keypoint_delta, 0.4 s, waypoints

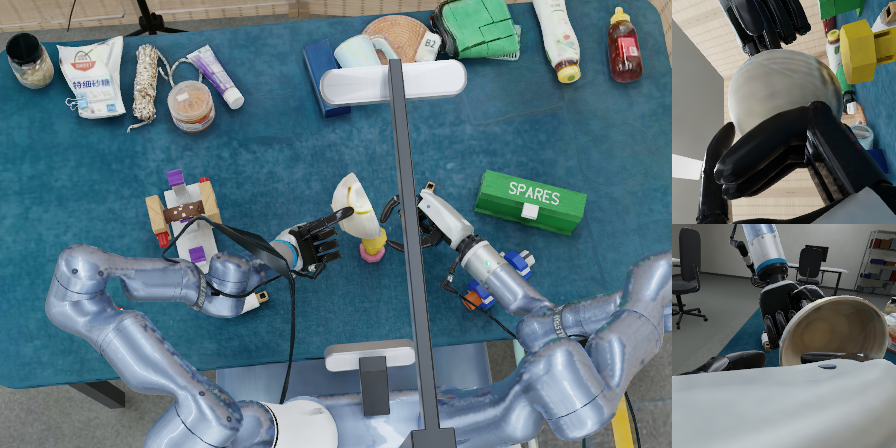R 85 1328 482, -97 15 -20, -21 -9 97, 32, tips -7 94 118, -23 118 144, -25 79 89, -39 79 74, -58 82 68. L 19 1332 514, 74 -17 65, -5 95 30, 93, tips 8 70 140, 21 154 145, 24 77 86, 39 75 74, 56 75 66. Camera 1474, 0 94 35, 100 0 0

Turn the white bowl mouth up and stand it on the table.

R475516498500493500500493491t500500500i500500500 L498500502501458486497542513t500500500i500500500
